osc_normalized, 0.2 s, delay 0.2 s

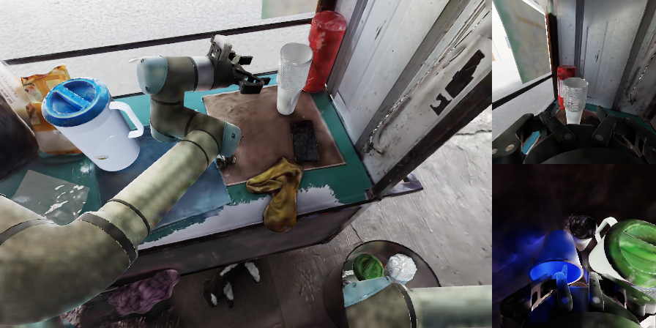R 151 -588 266, 7 35 -93, 95 -30 -4, 40. L 723 -60 1086, 46 -80 -39, -87 -50 -1, 87. Camera 150 -1 1607, 48 -2 -88, -3 -100 0

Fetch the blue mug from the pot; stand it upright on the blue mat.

[0.021, 0.007, -0.038, 0.005, -0.004, 0.104, 0.08, 0.000, 0.000, 0.000, 0.000, 0.000, 0.000, -1.00]
